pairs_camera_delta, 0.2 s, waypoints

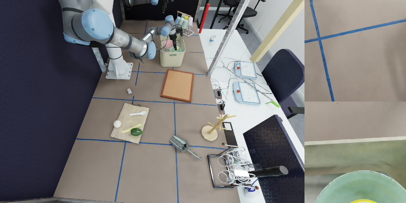R 257 -587 1415, 34 54 77, -6 83 -55, 59. L 145 -1077 1587, 0 55 83, -27 80 -53, 87. Camera 1037, 0 -56 -83

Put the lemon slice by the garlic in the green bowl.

R: position x=+0 y=+12 z=+14 rotation rx=-0.3 ry=+0.1 rz=+0.2 grip=-14 | L: position x=+0 y=+0 z=+0 grip=+1
